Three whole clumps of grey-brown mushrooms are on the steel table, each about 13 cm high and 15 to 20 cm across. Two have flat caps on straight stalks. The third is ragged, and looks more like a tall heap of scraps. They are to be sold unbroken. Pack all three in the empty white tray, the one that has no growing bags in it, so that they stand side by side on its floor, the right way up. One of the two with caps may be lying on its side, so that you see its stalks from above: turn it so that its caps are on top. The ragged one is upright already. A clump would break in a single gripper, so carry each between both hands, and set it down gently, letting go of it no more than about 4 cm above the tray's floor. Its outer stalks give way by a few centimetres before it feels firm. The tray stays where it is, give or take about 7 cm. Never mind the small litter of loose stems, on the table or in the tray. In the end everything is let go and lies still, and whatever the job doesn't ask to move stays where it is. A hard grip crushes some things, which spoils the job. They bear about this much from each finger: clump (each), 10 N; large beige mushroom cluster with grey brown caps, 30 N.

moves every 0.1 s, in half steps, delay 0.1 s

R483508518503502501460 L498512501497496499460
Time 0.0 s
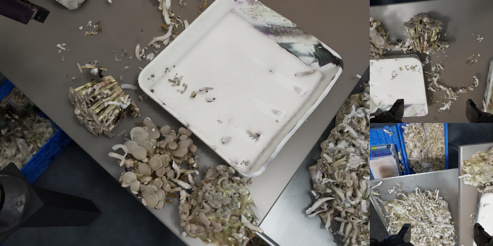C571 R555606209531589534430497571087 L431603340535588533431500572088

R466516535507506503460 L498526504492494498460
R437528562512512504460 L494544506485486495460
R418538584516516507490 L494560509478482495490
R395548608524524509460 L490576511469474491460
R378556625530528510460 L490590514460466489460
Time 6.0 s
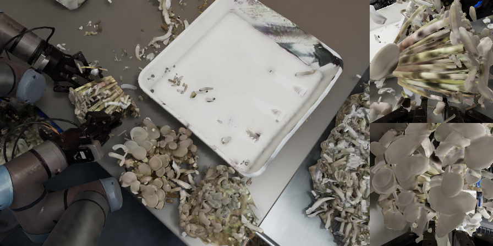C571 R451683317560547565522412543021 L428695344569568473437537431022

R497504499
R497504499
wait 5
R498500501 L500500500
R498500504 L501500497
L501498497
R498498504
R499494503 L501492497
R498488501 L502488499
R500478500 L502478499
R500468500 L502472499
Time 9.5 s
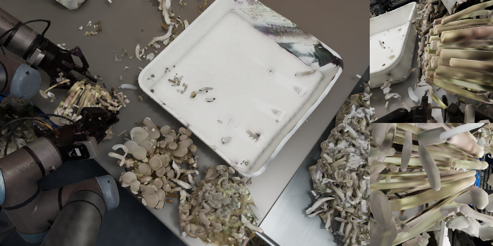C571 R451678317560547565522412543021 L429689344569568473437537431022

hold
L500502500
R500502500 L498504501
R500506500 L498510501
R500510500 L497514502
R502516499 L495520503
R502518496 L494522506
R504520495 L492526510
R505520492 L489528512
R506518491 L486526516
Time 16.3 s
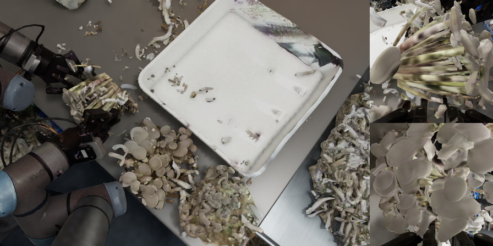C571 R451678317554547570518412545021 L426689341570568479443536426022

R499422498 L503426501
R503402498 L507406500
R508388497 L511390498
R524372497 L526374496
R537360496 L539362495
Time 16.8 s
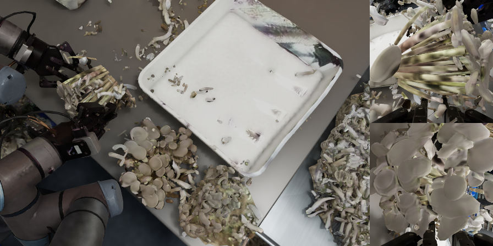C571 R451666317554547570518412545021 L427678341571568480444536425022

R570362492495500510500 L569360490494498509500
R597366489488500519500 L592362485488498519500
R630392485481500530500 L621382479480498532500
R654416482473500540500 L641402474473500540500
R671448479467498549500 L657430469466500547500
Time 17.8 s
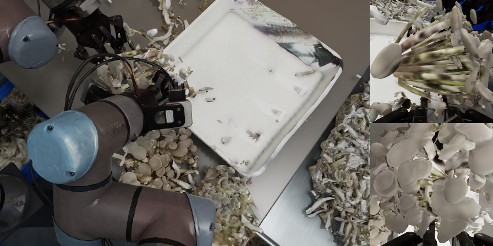C571 R491644314533578554544437564021 L461651336545581462440496420022

R671520479447494563500 L658502463446494562500
R667526481446492562500 L657510464444492561500
R663540481444490561500 L654524463443490559500
R659552484443490559500 L651534463441488557500
R652572483441488557500 L647554463440488556500
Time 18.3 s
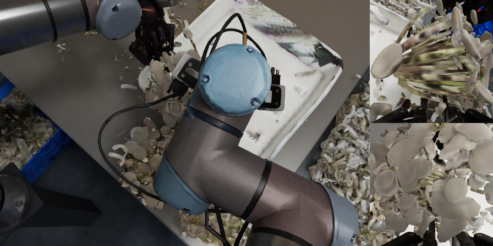C571 R517648312503596529555474579021 L485652331521577440450456425022

R646588485440488556500 L640570465439486554500
R628604486444488551500 L624588468442486550500
R611616490447488547500 L609602470446486545500
R586620491454488540500 L586610475450486538500
R567622494458488535500 L567612479457488534500
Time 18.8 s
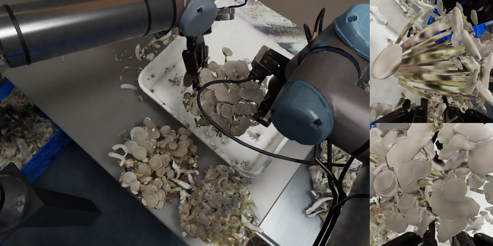C571 R538662310476597499552514584021 L504662326507560420471424441022

R546616495466490528500 L549608484465490527500
R533608496470492523500 L535602488469490522500
R520594497476492518500 L524590490476492518500
R511582498481494514500 L516580492480494513500
R504564500486496511500 L511564495485496509500
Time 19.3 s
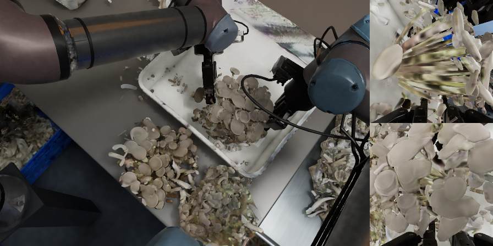C571 R546679309463591481544536582021 L511678323504545411485412455022

R500552500489496509500 L508550497488496507500
R498534501493498504500 L504534500493498504500
R498520501 L504522500
R496510500 L503512501
R496504500 L503506501
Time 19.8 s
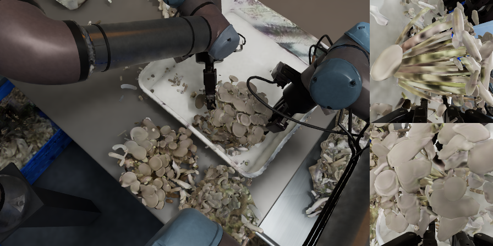C571 R547686309460588475542542581021 L512685323504540408489409460022

R496502500 L503504501
R496500500
R496500500
R494500501
R497498499 L499502503
R502498499 L495502503
R508498495 L488502507
R516498492 L480502510
R520472490 L479476511502500499500
R521448489503500501500 L477448512507500496500
R515410491508498497500 L483410511521504489500
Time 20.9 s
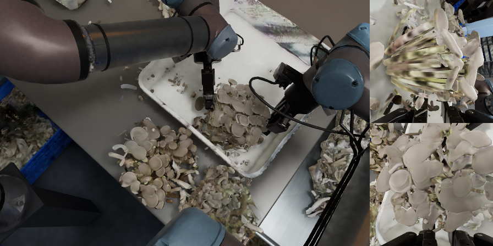C571 R548686309459588475542542581021 L511685324504540408489409460022

R511378491514498496500 L487382510535506481500
R501348490522498494500 L488358507555510471500
R493332488528498492500 L487342506569514464500
R477330479531496490500 L475340497581516457500
R463334471533496489500 L464344492589518454500
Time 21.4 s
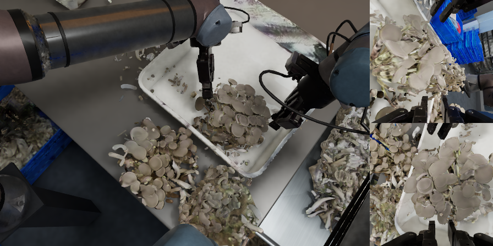C571 R549669308461590482542535584021 L508667325506557418478421443022

R441350459534496486500 L443360481594520451500
R423366449535496485500 L427376473596520450500
R402396436535496485500 L407402461598520449500
R386420427534496483500 L393424453599520451500
R371448418534496483500 L378452444599520451500
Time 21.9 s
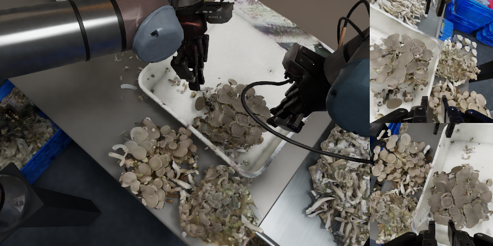C571 R541648302468595498542516589021 L500647321517586453455464418022

R359470413536494482500 L366472440599520451500
R344492404533494482500 L352494432597520452500
R332508397533494482500 L339508426595518453500
R329532394527496483500 L336532421577514461500
R330550396520498487500 L336550421561510469500
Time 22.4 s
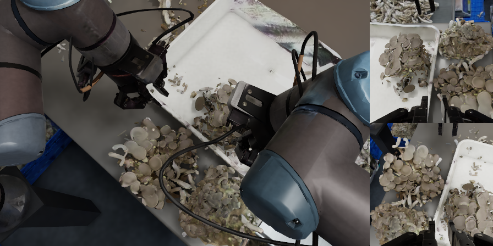C571 R520643289476596514540497592021 L479643310537593497443520420022

R353574410514498492500 L359574432538506479500
R375590424508500495500 L381594442523504488500
R412596446 L419600461512502493500
R441596461 L445600473505502497500
R465572477 L470574486
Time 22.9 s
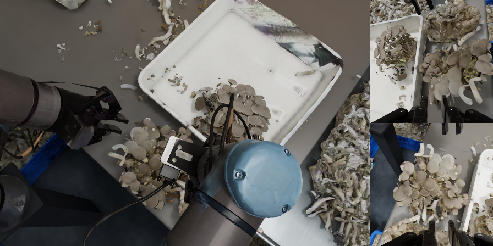C571 R499654277480596521539488591021 L459653300547587514444542429022

R480548487 L483550492
R489526493 L491528496
R494512494 L496514500
R495506496 L498506501
R498502497
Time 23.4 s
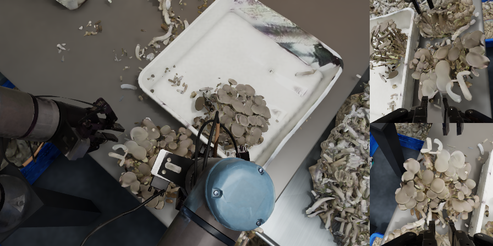C571 R496661275481596521539487591021 L456661299547587514444542429022

hold
hold
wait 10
R496524505 L508522497
R492544510 L516544495
R488574515 L524572492
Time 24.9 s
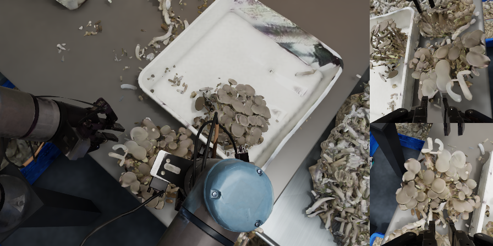C571 R496662275481596521539487591021 L456661299547587515444542429022

R483596515 L525596491
R485612514 L522610494
R487620510 L517618494
R490616506 L510614496
R492610503 L505608497
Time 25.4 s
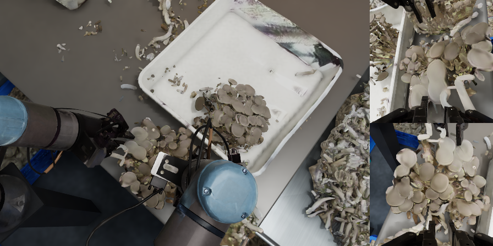C571 R494675277481596522539487591021 L460675298547587515444542429022

R488594503 L507592496
R484578505 L511578491
R481556507 L514556489
R479540508 L516538488
R483524506 L513522490
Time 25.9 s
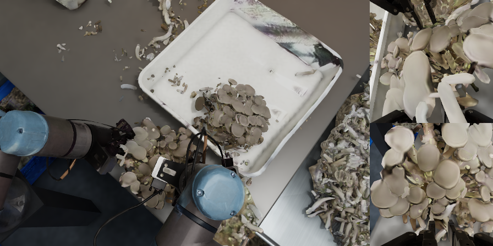C571 R493688278481596522539487591021 L462688297547587515444542429022

R486514504 L508512495
R491508501 L505506497
R494506499 L502504499
R497504499
R497504499
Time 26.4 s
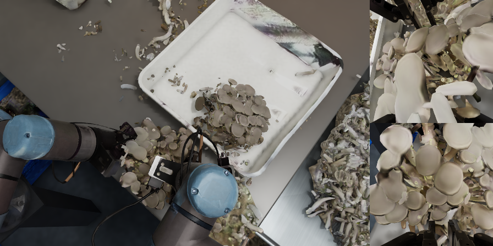C571 R491690279481596522539487591021 L463690296547587515444542429022

R497504499
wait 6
R498498501 L502500496
R497498502 L504500495
R497498502 L505498497
R497496502 L505498497
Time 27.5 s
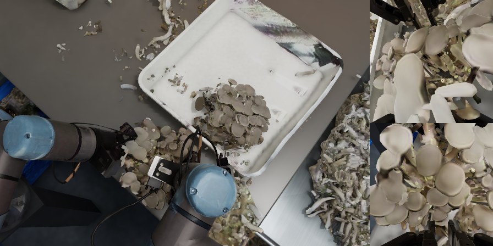C571 R490691279481596521539488591021 L463690296547587515444543429022

R497492502 L503492498
R499486503 L503486498
R499476503 L502478499
R499468503 L504468500
R502462503 L504462500
